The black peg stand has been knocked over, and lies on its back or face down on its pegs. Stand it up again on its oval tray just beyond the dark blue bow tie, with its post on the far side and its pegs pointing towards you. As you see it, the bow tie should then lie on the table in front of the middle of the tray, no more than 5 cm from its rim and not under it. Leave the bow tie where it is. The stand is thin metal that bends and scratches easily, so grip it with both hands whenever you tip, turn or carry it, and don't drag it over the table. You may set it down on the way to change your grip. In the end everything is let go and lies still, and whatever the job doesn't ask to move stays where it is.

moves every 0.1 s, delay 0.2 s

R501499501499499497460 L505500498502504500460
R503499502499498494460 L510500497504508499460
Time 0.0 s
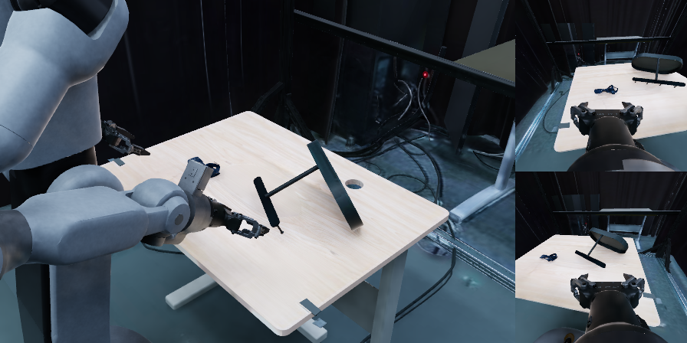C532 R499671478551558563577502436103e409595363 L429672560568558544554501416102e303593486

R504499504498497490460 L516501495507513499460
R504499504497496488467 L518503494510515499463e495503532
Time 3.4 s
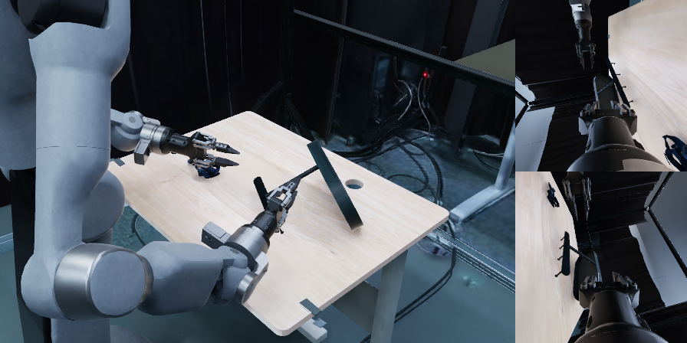C532 R524662498550490586511402482041e446614373 L492671540595514473492597522037e340617543

R513505510497496487500 L520503493516508497500
R513506510497496488500 L520502492515509497500
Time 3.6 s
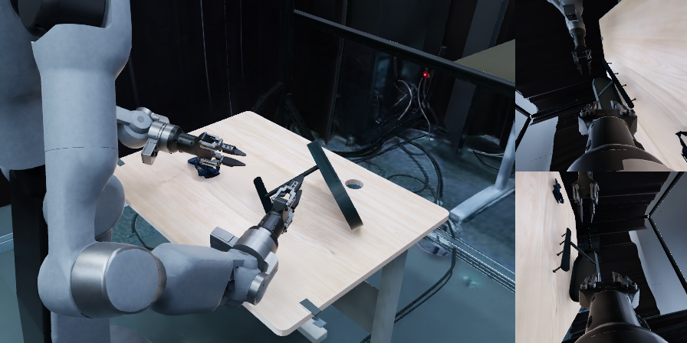C532 R526662500546488588503401485041e449615376 L496671539594515468496594534037e345618546

R513507512498496488500 L520504493516509498500
R513506512498497488500 L520504494516508498500
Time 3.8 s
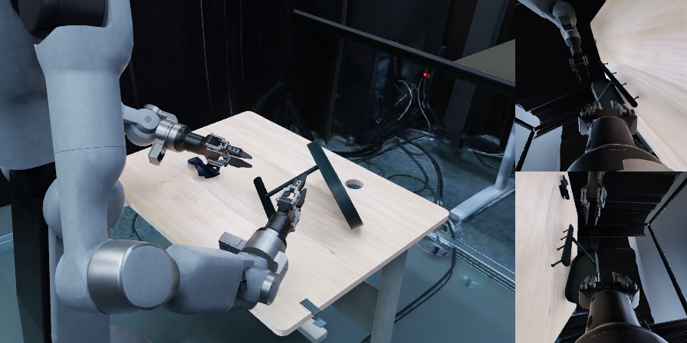C532 R528663502542485590494401486041e454617379 L500672537592517464501589545037e350618549

R509505508498498492500 L513502496509505498500
R506505508498498494500 L510502496507504499500
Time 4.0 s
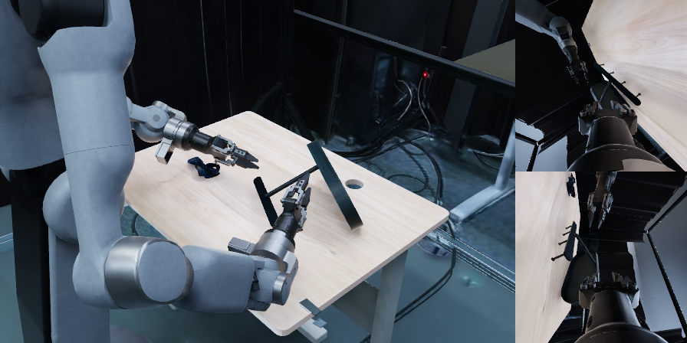C532 R531664505538483591486402487041e457618382 L504673536590520461505583555037e354618551

R506505509498498493500 L510506495509504500500
R507503509499498494500 L513501495508504499500
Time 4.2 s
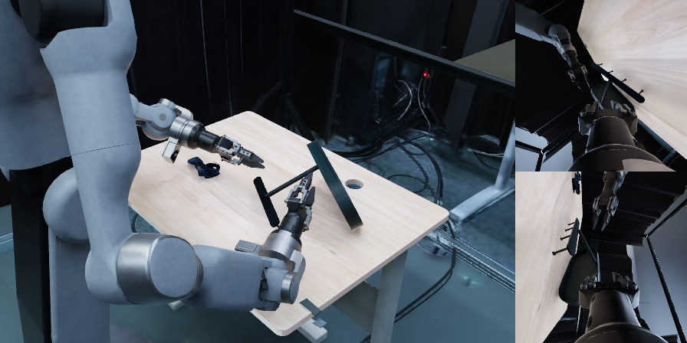C532 R532665506535482592481403489041e460619384 L507673535589522459509579560037e357618553

R506503507499498495500 L510502495507503499500
R503503504500499497500 L504502498504502499500
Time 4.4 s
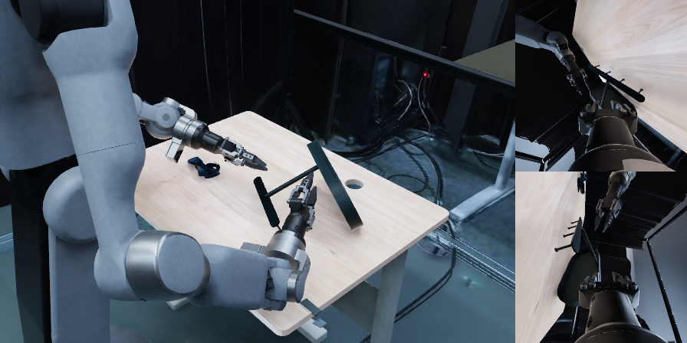C532 R533666508533482593476403489041e462620387 L509673534587524458511575565037e360618554

R503502504500500498500 L504502497503502500500
R502503505499499497500 L505503498504502500500
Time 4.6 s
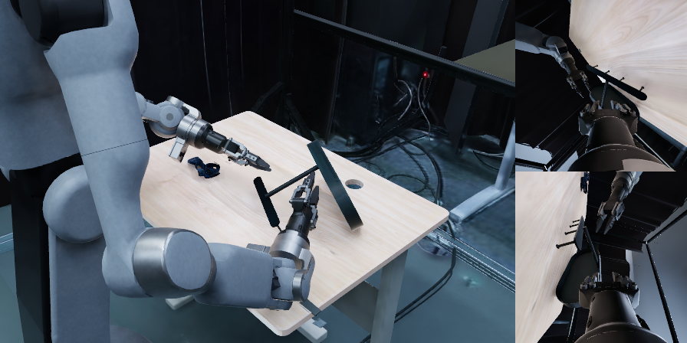C532 R534666509531481593473404489041e464620388 L510674533587525457513572568037e361618554

R503502506499499496500 L507502496504502499500
R504502506499499496500 L506503496504502499500
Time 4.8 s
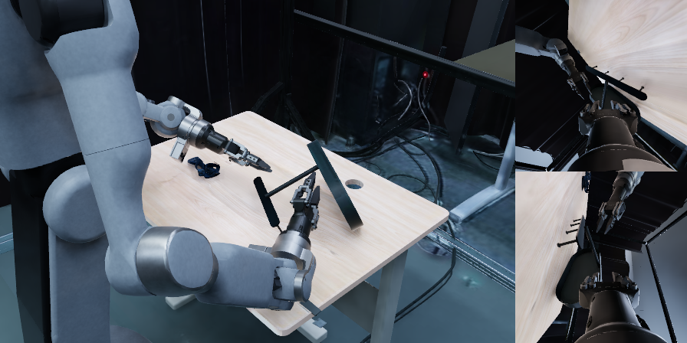C532 R535667510531481593472405490041e465621390 L511674533586526456514571569037e362617555

R502502505 L505502497504502500500
R501501502 L503501499
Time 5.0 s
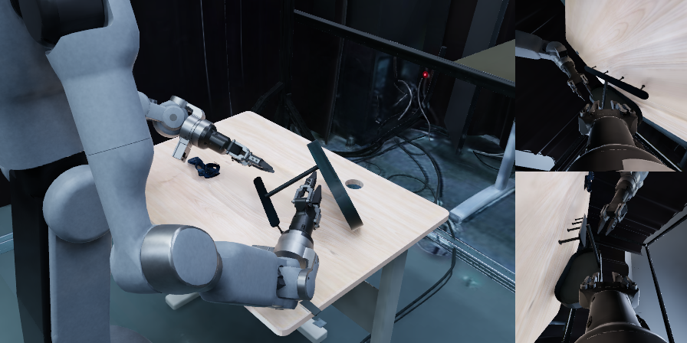C532 R536667511530481594469405490041e466621391 L512675532586527456515568571037e364617555

hold
hold
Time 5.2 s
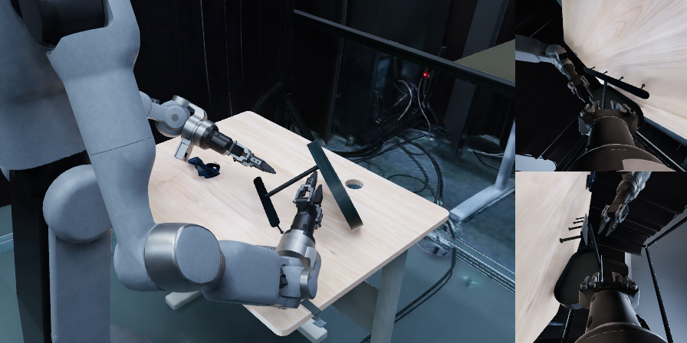C532 R536667512529481594468406490041e467621392 L513675532585528456516567573037e365617555

hold
hold
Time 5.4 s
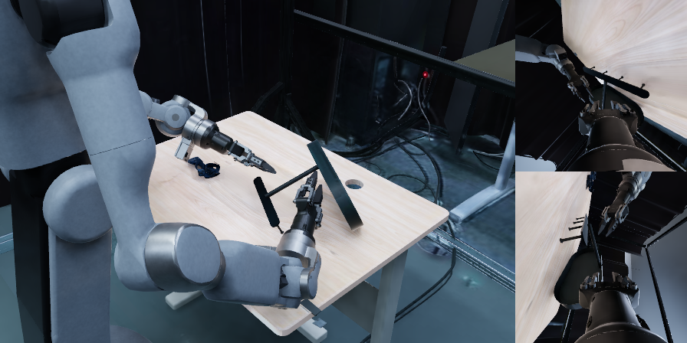C532 R536667512529481594468406490041e467621392 L513675532585528456516566573037e365617555

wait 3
R504503510499498495500 L504502497502501500500
R508506520498496490500 L508504495505502500500
R513505528499497490500 L512505492504502499500
R512505528499498493500 L511506492
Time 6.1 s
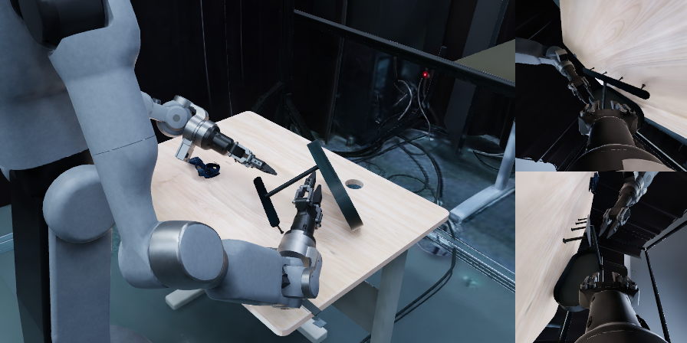C532 R536668514526480595464407491041e469622395 L514676531585529455517565574037e366617555

R507504519499499496500 L506507494
R506501514 L505506496
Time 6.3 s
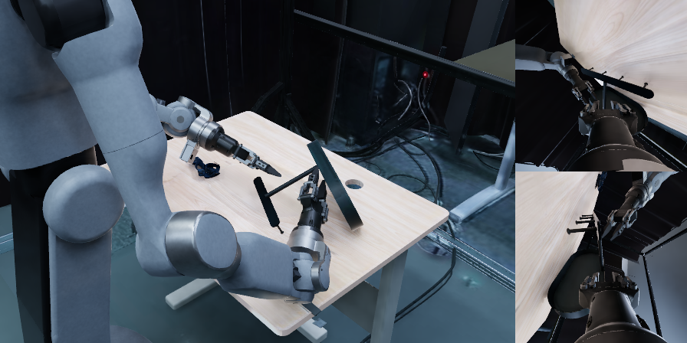C532 R538669520522479595458410490041e473623402 L517677529584530455518563576037e369618555

R504500514 L506504497
R503498516 L506503495
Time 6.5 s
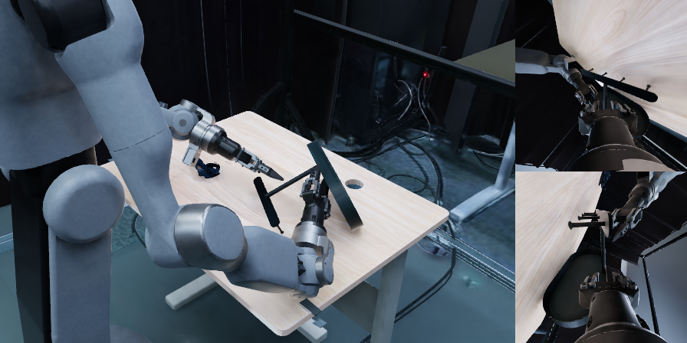C532 R540670524521479595456411490041e475623406 L518678528584530455518563576037e371618554

R503497513 L504504497
R503499509 L503503498
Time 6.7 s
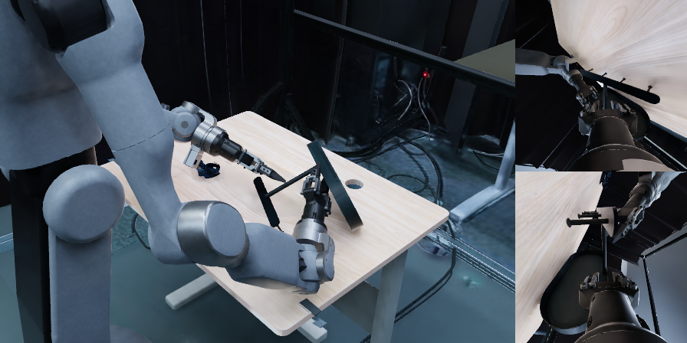C532 R540669527521479595455411490041e476623408 L519679527584530455518563576037e372619553

R503499507 L504503498
R502499507 L505503497
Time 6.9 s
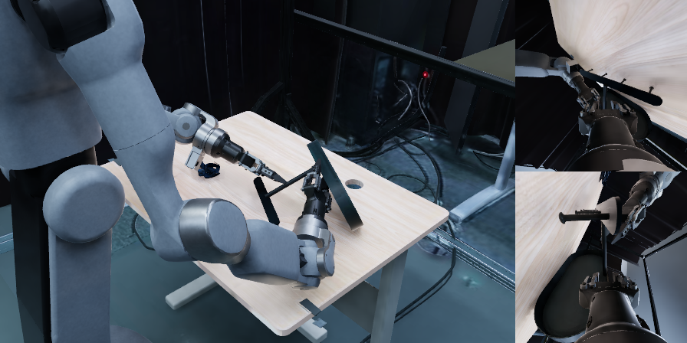C532 R541669529521479595455411490041e476623410 L520680526584530455518563576037e373619553

R502499507 L505504497
R502499508 L505504497
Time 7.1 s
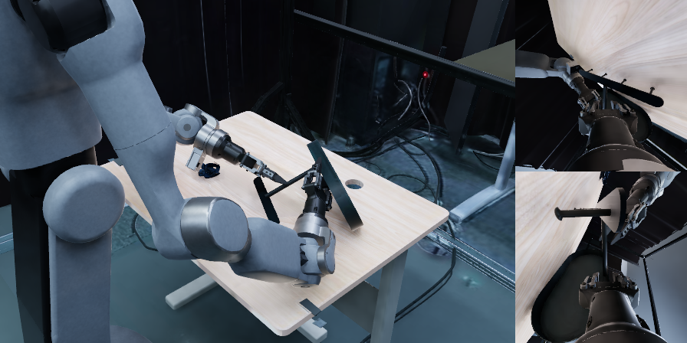C532 R541669530521479595455411490041e476623411 L521680525584530455518563576037e374619552

R502499507 L504503497
R501499504 L502501498
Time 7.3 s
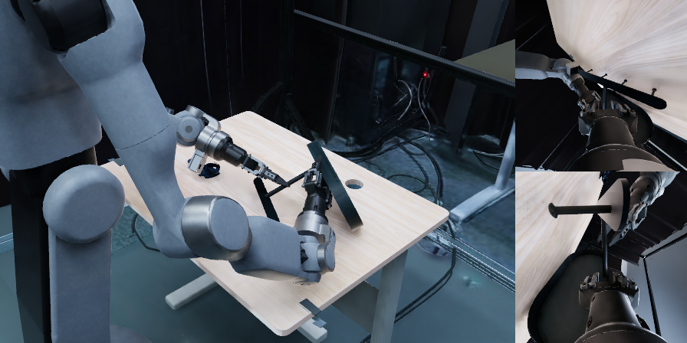C532 R541668532521479595455411490041e477623412 L522681524584530455518563576037e375620552

hold
hold
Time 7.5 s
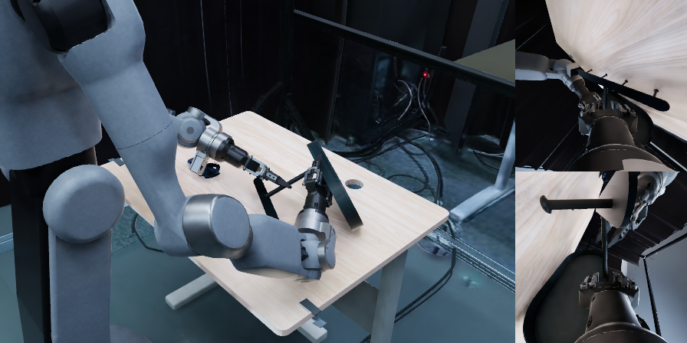C532 R541668533521479595455411490041e477624412 L523681524584530455518563576037e376620551

hold
R501500500500500500460 L500500501501500500463
R501500500500500500460 L500500501501500500463
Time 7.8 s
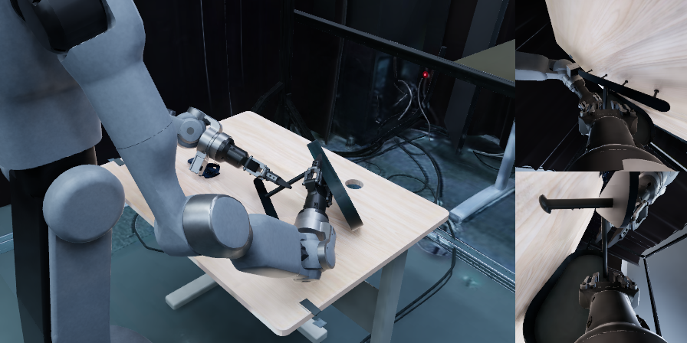C532 R542668533521479595455411491041e477624412 L523681524584530455518563576037e376620551

R501500500500500500471 L500499500500500500475
R500500500500500500485 L500500500500500500490
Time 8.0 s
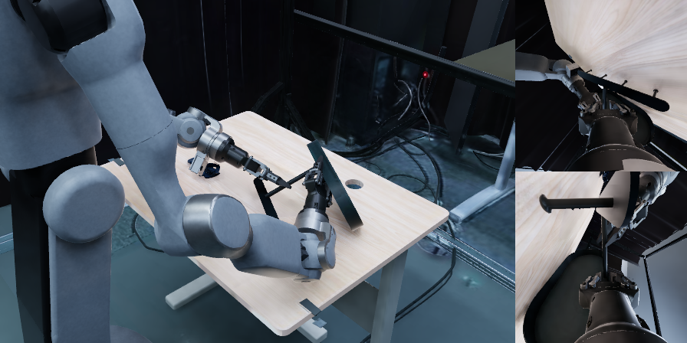C532 R542668533521479595455411491022e477624412 L523682524584530455518562576019e376620551

R500500500500500500485 L500500500500500500490
R500500500500500500485 L500500500500500500490
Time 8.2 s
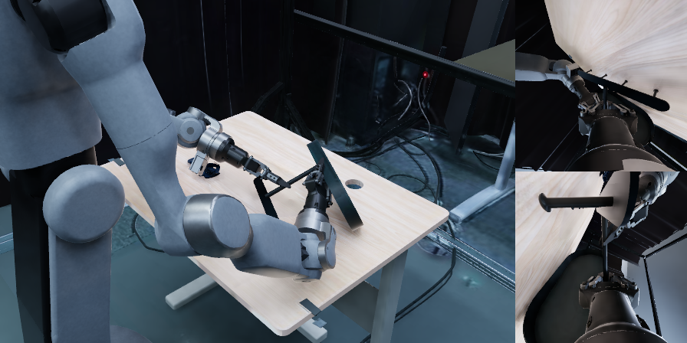C532 R542668533521479595455411491016e477623412 L523682524584530455518562576011e376620551

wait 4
R500495500 L500494500
R500489500 L500489500
R500483499 L500483499
R501479499 L502480499
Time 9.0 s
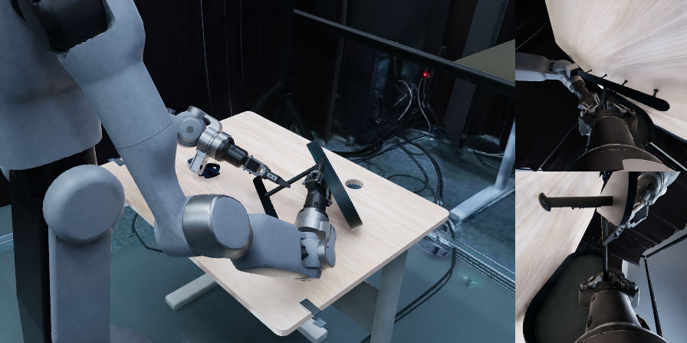C532 R541668533521480596456411491016e477623411 L522681524584531455518562576011e375620552

R499478500501499503490 L499477498499499502490
R497479499500498506490 L496475497498498505490
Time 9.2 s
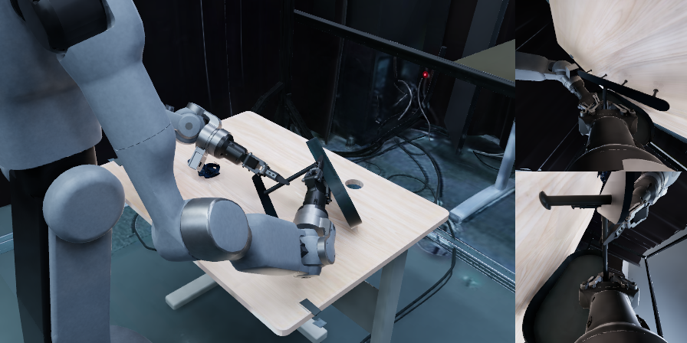C532 R541666533521481596456411492015e476623409 L522679524584531455518562576011e374619553

R495479499500497507490 L494474496498497506490
R494480499500497508490 L493474496498497507490
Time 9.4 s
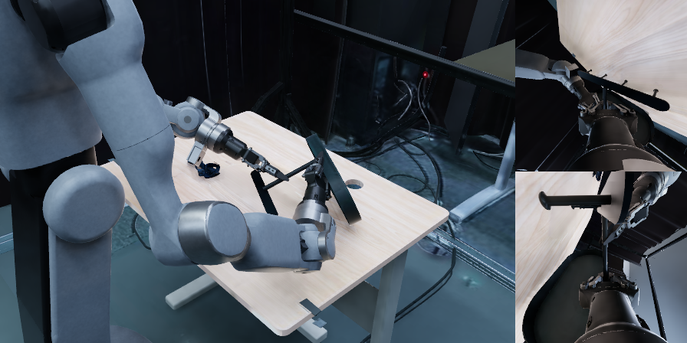C532 R541663533521483596459409492015e476622405 L521675523583534456514564576011e372619554

R492483500499497510490 L491475496497497509490
R491484500499496511490 L490475496497496510490
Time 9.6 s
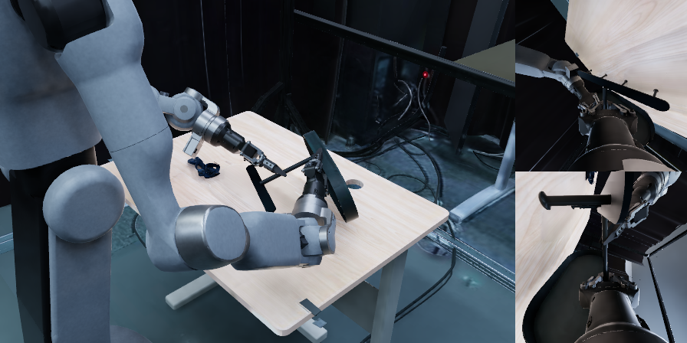C532 R539661533520485597465407493015e475621401 L519672523582538457509565575011e368618554

R490484500499495513490 L490475495497495512490
R490485500498495514490 L489474495496495513490
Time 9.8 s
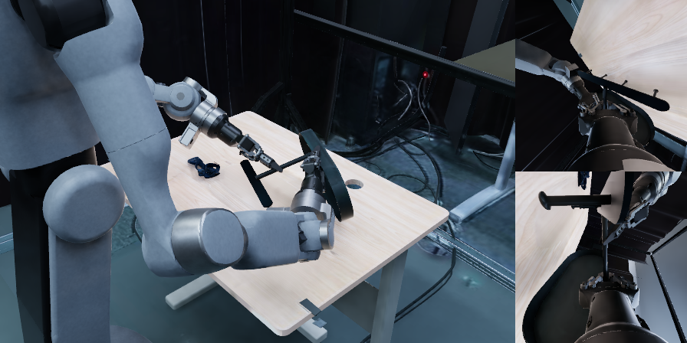C532 R537659533519489598473404494015e475621398 L517668522579544458501567574011e366618554

R489487501497495513490 L490475496495495513490e501493511
R489488501497495513490 L490477497495495513490e505490517
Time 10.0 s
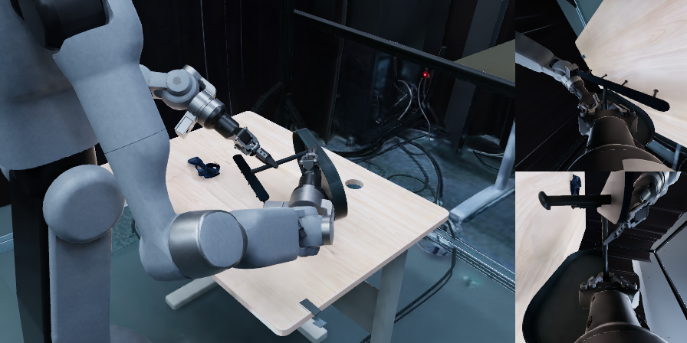C532 R535658533516493598484401496015e475619395 L514664521575552460491569572011e365618554

R489490501497495514490 L491479498496495512490
R488493501496495514490 L491481497496495512490
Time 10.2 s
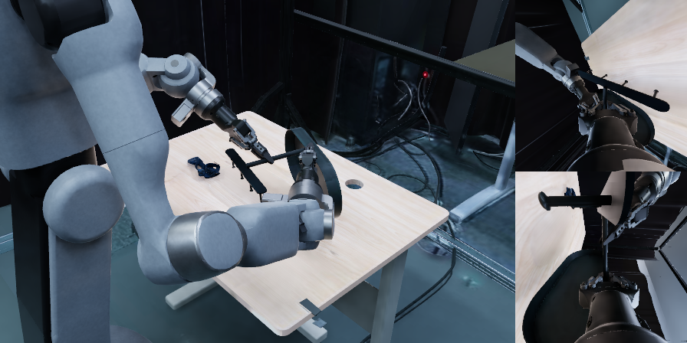C532 R532657533513498599495400499015e475618392 L511661520571558460480570568012e365617555

R488494501496495514490 L492483498495495513490e515490515
R489494502496495514490e513490492 L493484499495495513490e517484524
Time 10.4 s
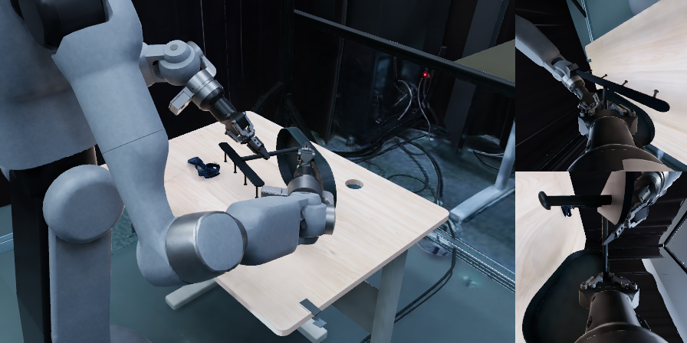C532 R529657533509503600506400503015e475617391 L508658519566564461471570565011e367616557

R488496502496496513490e517488492 L493486501495495513490
R486498503494495513490 L492488501494495513490
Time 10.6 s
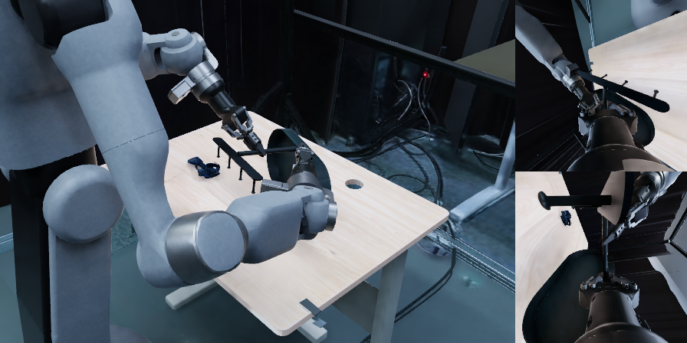C532 R527658533505508600517402507015e476616389 L506655518561569460461569561011e370615559

R486500503494494513490 L493490502494495513490e517488514
R487499503495495513490 L495490502494495513490e518485516
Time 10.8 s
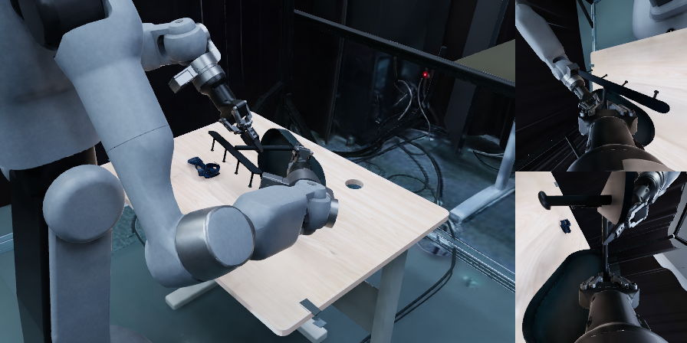C532 R524659533501512599527404512015e479614388 L504653518554573459452567556011e374612563

R486501503494495513490e517490500 L494493503493495513490
R485503503493495513490e519489501 L494495503493495513490
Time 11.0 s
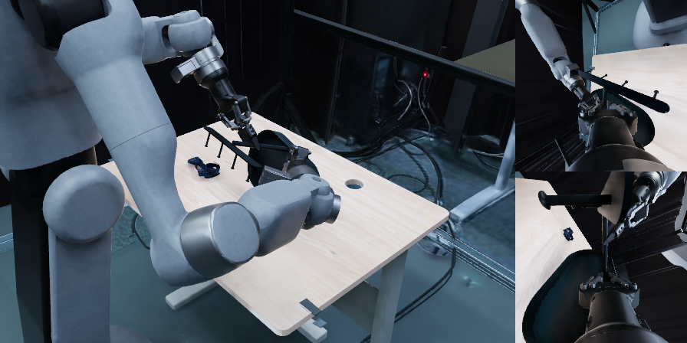C532 R520660534495517598536408518015e481613388 L502651518548577458443564551011e377610565

R485504503493494512490 L494496504493494513490
R484504504493494512490 L494497505492494513490e512483515
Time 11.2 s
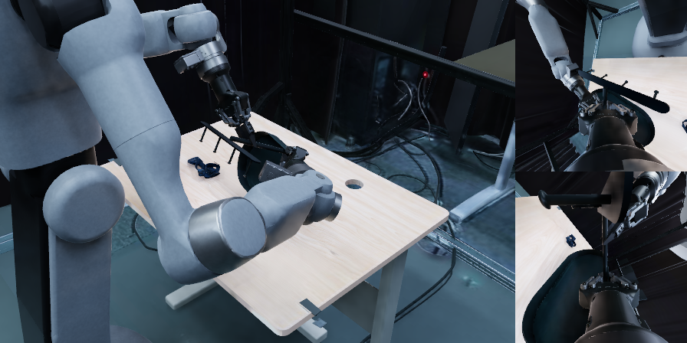C532 R517661534490522597545414524015e484612388 L500650518542579455435561546011e380608567

R484506503493495513490 L494499505492494513490e511479519
R484506504493495513490 L494500506492495513490
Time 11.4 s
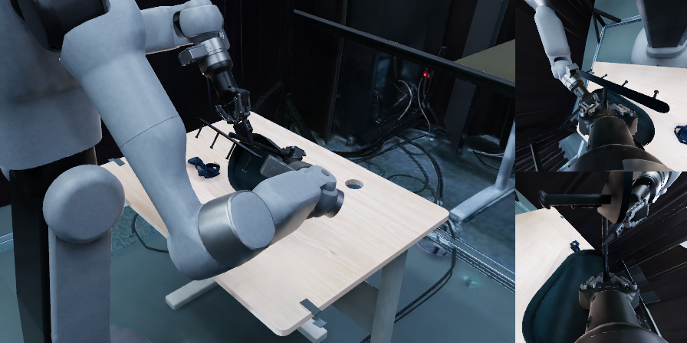C532 R513663534483526595551420531015e487610389 L498649519536580452427556540011e383606569

R483509504492495513490 L493503507492495513490
R483509504492495512490e512497512 L493504508491494512490e507484512
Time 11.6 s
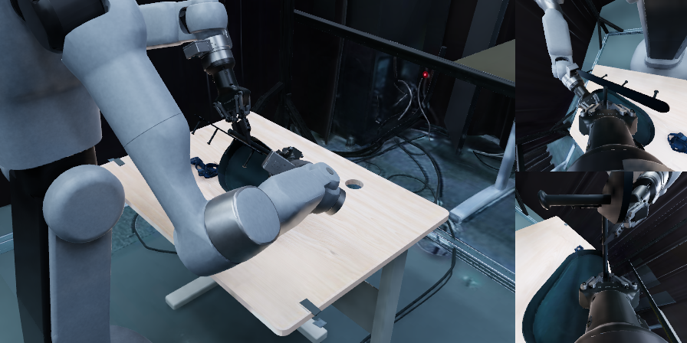C532 R510665534477530593558427538015e489610391 L497649519530580448421551533011e386602572

R482509504492495512490e511498513 L493505508491494512490e506481515
R482510504492495512490 L493506509491494513490
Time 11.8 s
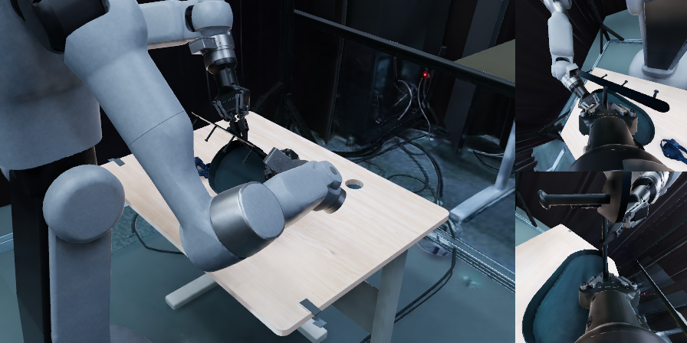C532 R506668535470533590563436545015e490610393 L495650520524579444415545527011e387601573

R481512503491495512490 L492508509491494513490
R480513503490495512490 L491510509491494512490e505489507
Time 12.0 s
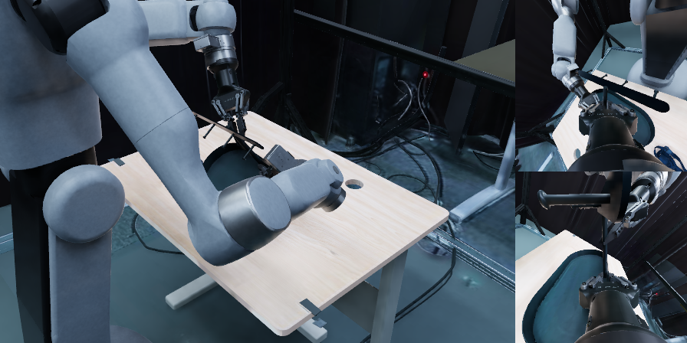C532 R502670535464536586566445551015e492610396 L493650521519577439410539521011e388597576

R481513503490495512490 L491511509490494512490e505486509
R481514503491496512490 L491513510490495512490
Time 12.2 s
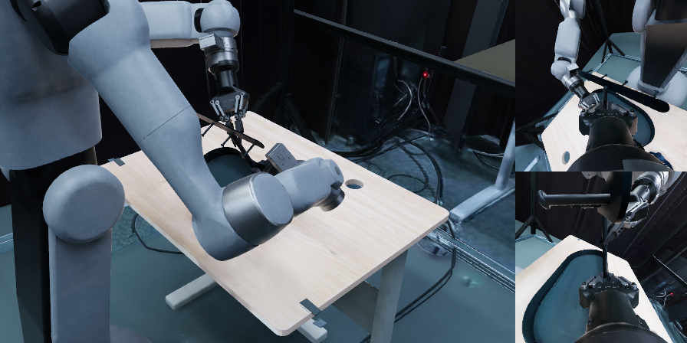C532 R497674535457539582569455557015e494610399 L491652522515574435406531515011e390596576

R480516502491496512490 L490516510490495512490
R479517502490495512490 L490517510489494512490e506495502
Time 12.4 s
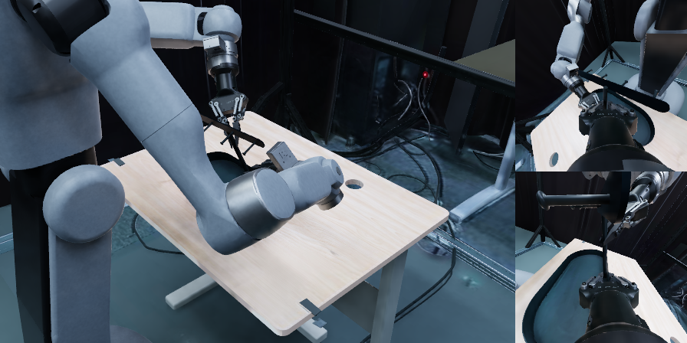C532 R493677535451541577570466563015e494611403 L489654524511570430403524509011e390594578

R480518502490495511490 L489519510489494511490e506493503
R483516503491496509490 L490519510491495510490
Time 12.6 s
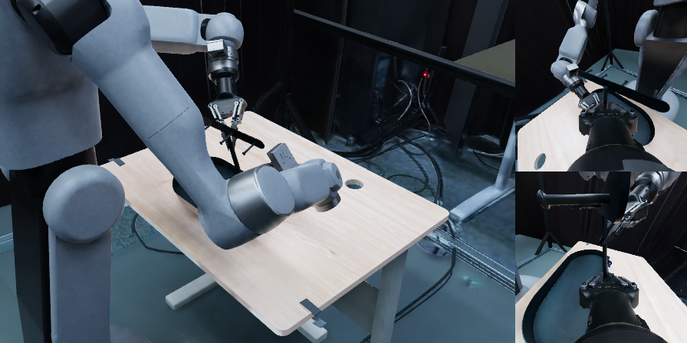C532 R488681535445542572570477567015e494612408 L487657525507566425401516504011e392594578

R490510502495498505490 L494514506495497506490
R494509502496499504490 L496514504496497504490
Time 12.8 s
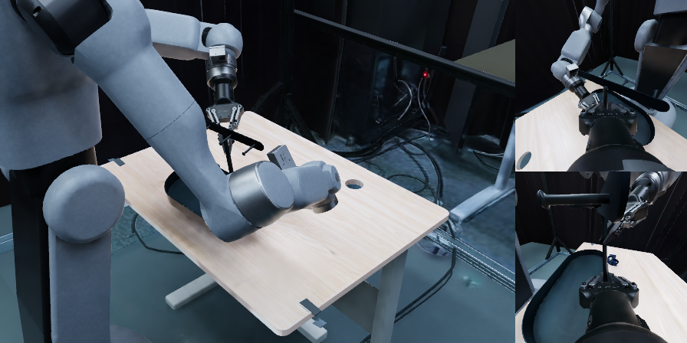C532 R484685535439543567569487571015e495613413 L484660527506560420400509500011e393593578

R493509501497499504490 L496514504496498504490e508492503
R493509502497499504490 L495514504496498505490e509488505
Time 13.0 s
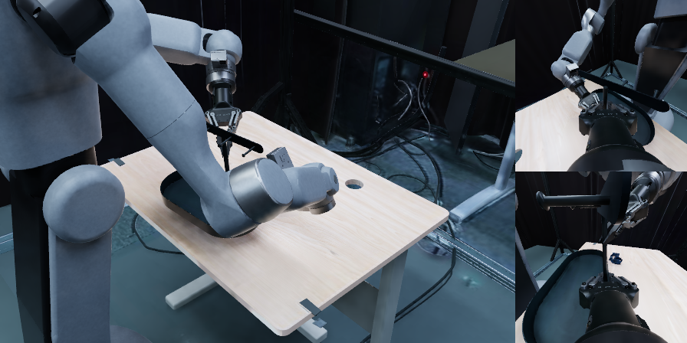C532 R482688535436543564568492573015e494614416 L483662528505557418400505498011e394593578

R495506503498499504490 L496511505498499504490
R498505503 L498510504
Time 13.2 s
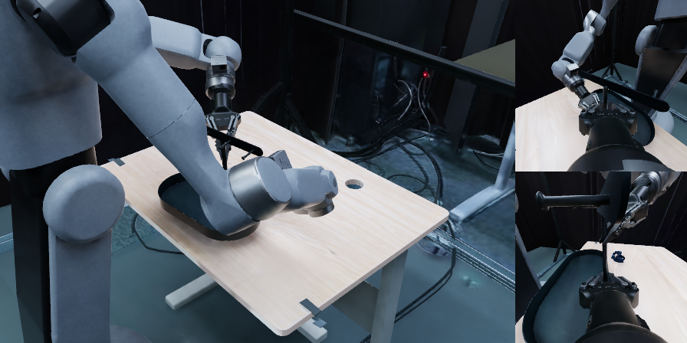C532 R480691534435544562568496574015e494615418 L483665528505555416400502496011e395592578

R500504502 L498510502
R500504501 L498510501e505492503
